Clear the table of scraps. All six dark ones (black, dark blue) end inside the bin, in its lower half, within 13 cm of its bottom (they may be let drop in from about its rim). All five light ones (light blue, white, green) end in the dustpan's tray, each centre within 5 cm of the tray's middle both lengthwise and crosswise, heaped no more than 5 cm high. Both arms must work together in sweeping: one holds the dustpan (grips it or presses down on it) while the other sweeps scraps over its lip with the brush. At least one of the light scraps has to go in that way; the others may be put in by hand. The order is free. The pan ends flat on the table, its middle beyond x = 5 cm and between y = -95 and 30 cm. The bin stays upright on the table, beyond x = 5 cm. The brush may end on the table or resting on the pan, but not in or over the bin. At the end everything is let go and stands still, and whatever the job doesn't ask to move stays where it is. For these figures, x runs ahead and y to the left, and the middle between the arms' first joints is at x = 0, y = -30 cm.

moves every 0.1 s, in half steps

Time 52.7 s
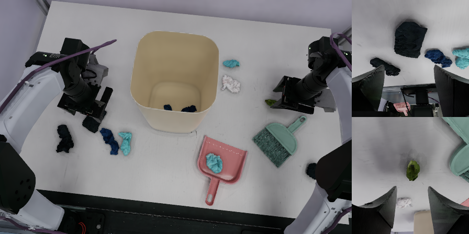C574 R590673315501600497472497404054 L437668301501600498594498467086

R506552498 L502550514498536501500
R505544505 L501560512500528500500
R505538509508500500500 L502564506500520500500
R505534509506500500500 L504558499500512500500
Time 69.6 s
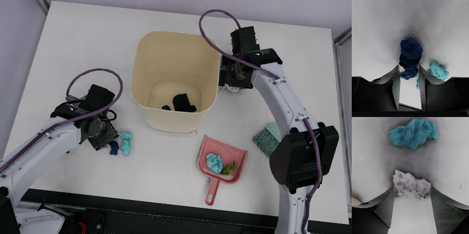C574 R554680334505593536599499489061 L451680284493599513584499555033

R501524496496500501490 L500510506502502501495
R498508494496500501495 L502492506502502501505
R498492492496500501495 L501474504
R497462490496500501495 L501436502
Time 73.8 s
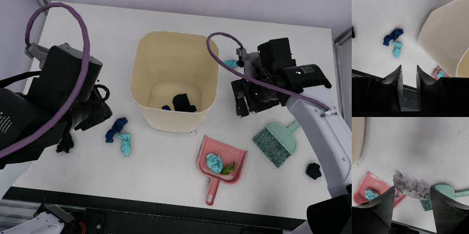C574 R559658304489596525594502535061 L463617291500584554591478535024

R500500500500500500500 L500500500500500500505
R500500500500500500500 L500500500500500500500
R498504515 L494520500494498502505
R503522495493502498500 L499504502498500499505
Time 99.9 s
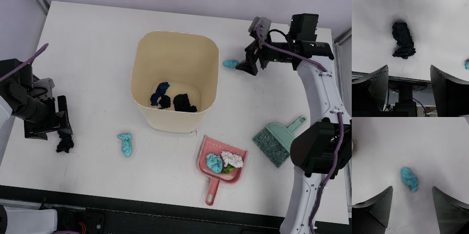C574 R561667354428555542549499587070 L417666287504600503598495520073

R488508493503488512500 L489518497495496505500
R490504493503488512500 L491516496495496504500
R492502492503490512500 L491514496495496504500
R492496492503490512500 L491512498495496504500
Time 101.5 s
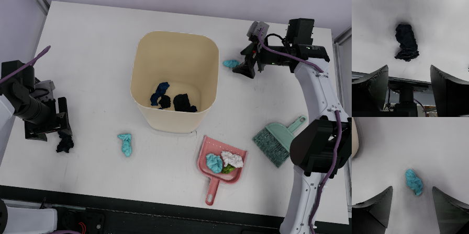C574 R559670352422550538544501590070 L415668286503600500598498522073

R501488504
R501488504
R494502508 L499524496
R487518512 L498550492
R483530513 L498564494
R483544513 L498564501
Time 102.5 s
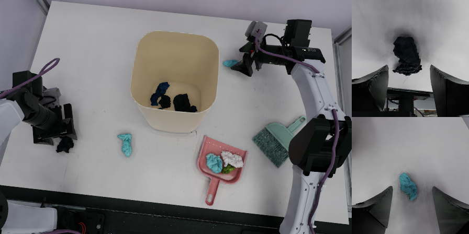C574 R558672355422548541544496589070 L415679285503600500597498522071

R479572500489502499495 L500522506502502501490
R484564500491502498495 L499520504502502499490
R487556499491502498490 L499514504502502499490
R487556497491502498490 L501510502500502500490
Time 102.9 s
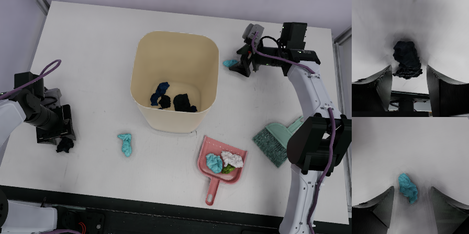C574 R557675356422548541544496590061 L415680285502600500597498523058

R486554496489502499490 L501510502501502502490
R488554493487502499490 L499510502501502502490
R488550493487502497490 L501510502500502500490
R488550493487502497490 L501510502500502500490
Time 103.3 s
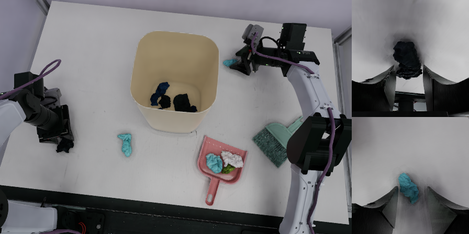C574 R557675356422547541545495589048 L415680285502600500597498523045

R488548493487502499490 L501510502500502500490
R488546493489502499490 L500510500500502500490
R488540495491502498490 L500510500500502500490
R491528496493502498490 L500510500500502500490
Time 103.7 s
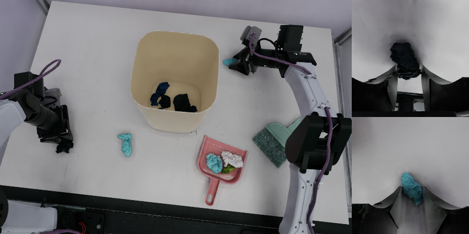C574 R556678356422548540545498589036 L415680285502600500597498523041

R496512495495500495490 L500492500500502500495
R504498491493500498490 L502474499500502500495
R511466487493500498495 L502436499500502500495
R517436485495500497495 L501400498500502500505
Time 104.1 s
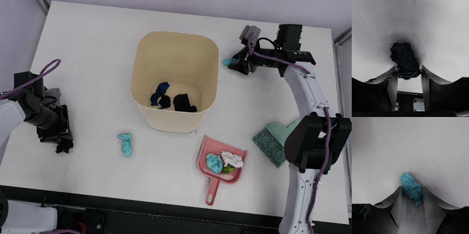C574 R556678355422549539545500589035 L415679286502600500597498523041

R522408483497500497495 L500366500
R525382487501500498505 L501350498
R524400489 L503382487
R524426489 L506424476
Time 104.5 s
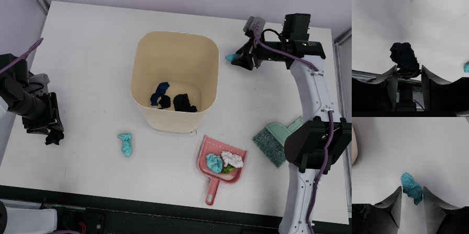C574 R556668355423551538545502589035 L414663289502600504597497523041

R522456490 L506460469491502498500
R523458494 L505472474494502500500
R523456500510500499500 L504474484
R524454504512500499500 L501474489
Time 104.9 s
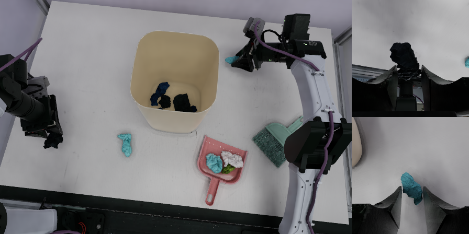C574 R556668353423552536545505589035 L415662286502600500597498523041

R518454503512498499500 L502476493
R513456503510498499500 L499478498
R505456503511498501500 L499484504
R497464503509498502500 L499494504
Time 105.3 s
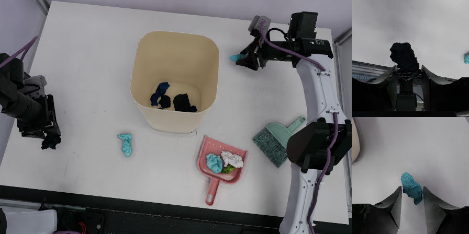C574 R559665354424552539546501589035 L415658286502600501597498523041

R494476500
R491490498 L500504500
R493508498 L500504500
R493518498 L501504502
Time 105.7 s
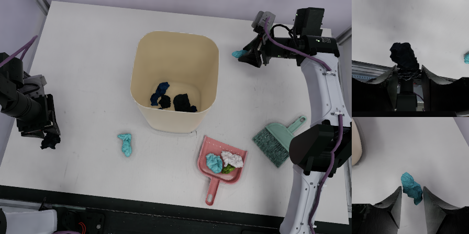C574 R560661354424551540546498589035 L415658286502600501597498522041

R493516498 L501504502
R494512500 L501504502
R494512500 L500504500
R496512501 L502504499
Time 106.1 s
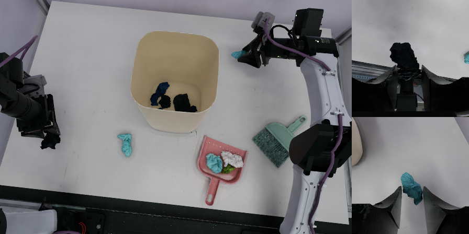C574 R559661354423550540545499589035 L415658286502600501598498522041

R496512499 L502504499
R496512499 L501504498
R498512499 L499504498
R498512499 L499504498
R498512499 L501504498
R496510493 L508494500501502498500
R494508487496500499500 L518484503503502497500
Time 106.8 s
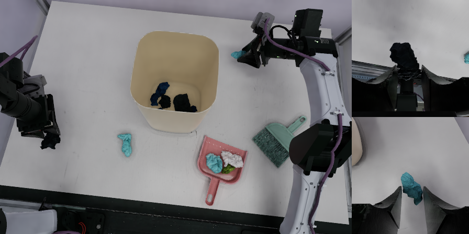C574 R559663353423550539545500589035 L415658286502600501598498522041

R491504474494498500500 L534462509512506497500
R488480466498496501500 L550440517519510495500
R490458470 L553430519524510496500
R489434468510496499500 L558416521529508494500
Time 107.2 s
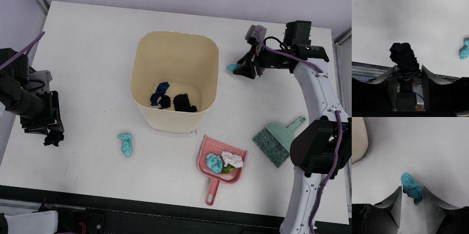C574 R557671347422553533544510589035 L420653288502600507599497515041

R487420468516494498500 L559414519529506492500
R485422461516494498500 L566412519528508490500
R488434472516494498500 L554430514524504489500
R487444468514494498500 L555430512524506489500
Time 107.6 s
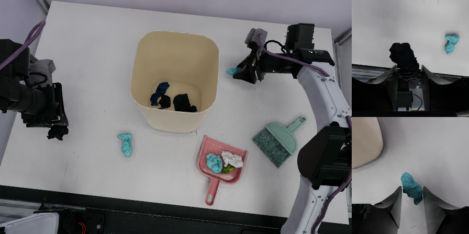C574 R555666340421553532542509590035 L428643290505598518599494509041

R488450464514496498500 L557426509526506489500
R488456449512496499500 L566414515530508490500
R490452463514496498500 L556426514528506488500
R490444470518496499500 L555422512528506488500
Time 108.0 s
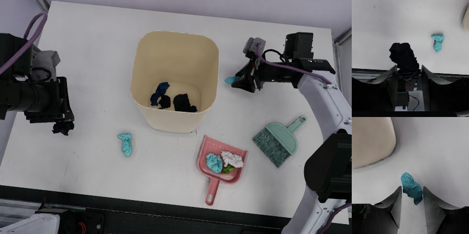C574 R553665332421553530541510591035 L435634291508596528600491502041

R491448467518496499500 L555422510528506488500
R489458447514496498500 L564414513532510487500
R491458461512498499500 L555426512528508488500
R490456463514498498500 L553422510530508488500
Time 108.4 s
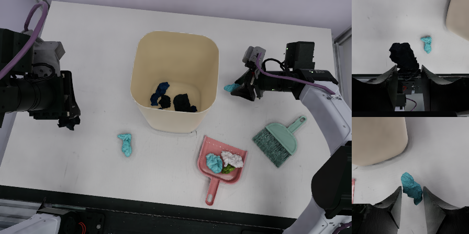C574 R552663324421553530540509591035 L442625293512592537599489495041

R491458461516498500500 L555420510531508485500
R490468443512500499500 L566410513533510485500
R492468457512500499500 L555422510529508486500
R489464460515500500500 L556418514531506485500
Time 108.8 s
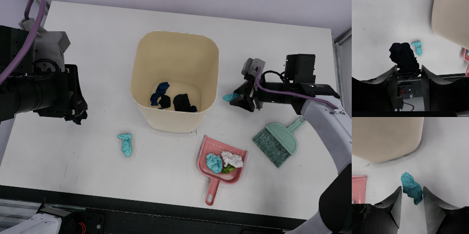C574 R550663315420553530539507592035 L450616294518587546598486487041

R488468458515502500500 L556420514531506485500
R485476440508502500500 L567408517537510484500
R488474458508502500500 L552420517534506487500
R487472460510502499500 L554420522534506487500
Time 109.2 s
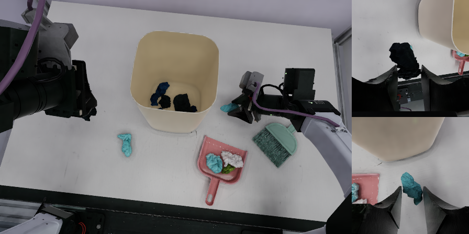C574 R547662306420552530538505592035 L458609293525582552596484479041

R485478454510504499500 L560418529536504486500
R481488433506504498500 L574406534539508483500
R485484452508504498500 L562422535535506484500
R483480461510506497500 L566436544531504485500
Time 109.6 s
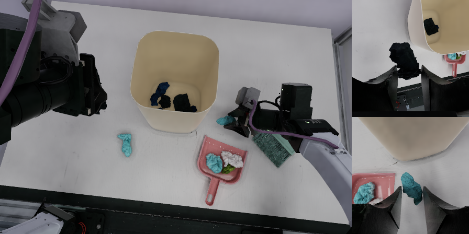C574 R543661296419550530537505593035 L466600294531574559594483471041

R483486461509508495500 L572446549530504488500
R480498443507508494500 L591438551534506487500
R487494460507508494500 L575442546529504486500
R490494470509510495500 L574454548528502488500
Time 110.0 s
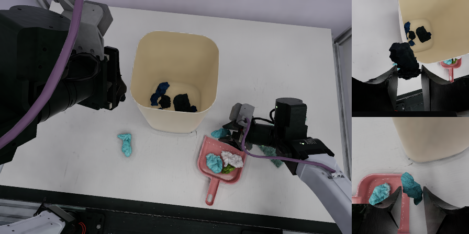C574 R539662286418549529536504593035 L476597297535570563592485465041

R491498475509510495500 L577464551526502491500
R487510460507510494500 L592472555527504493500
R491504475507510494500 L579474546525504491500
R494502487507510494500 L571486547521502494500
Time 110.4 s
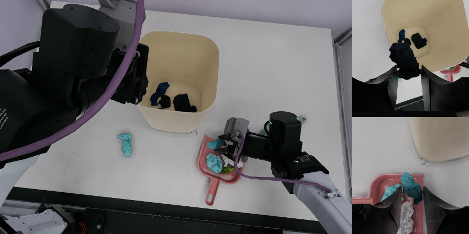C574 R535663278418549529535503594035 L487599301536568564591489460041

R496508495507512496500 L567496546522500496500
R496518485507510494500 L577508547521502500500
R499514490507510494500 L567504539518504497500
R501512502509510495500 L563520539515504502500
